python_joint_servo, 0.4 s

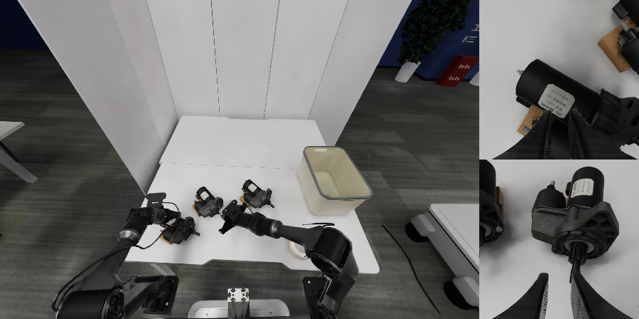R joints 54 104 -59 -10 -1 10, 287 84 143, 44 62 -65, 81 -59 -2, 18. L joints 5 65 -36 -1 39 -1, 255 339 165, 45 6 -89, 13 -99 0, 13. Camera -99 9 913, 69 3 -72, 5 -100 2
right.servo_j([0.951, 1.820, -1.024, -0.181, -0.021, 0.179])
right.gripper.move(0.018)
left.servo_j([0.095, 1.136, -0.635, -0.020, 0.680, -0.012])
left.gripper.move(0.013)

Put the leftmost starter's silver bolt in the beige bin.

right.servo_j([1.075, 2.071, -1.119, -0.251, -0.332, 0.175])
left.gripper.move(0.012)
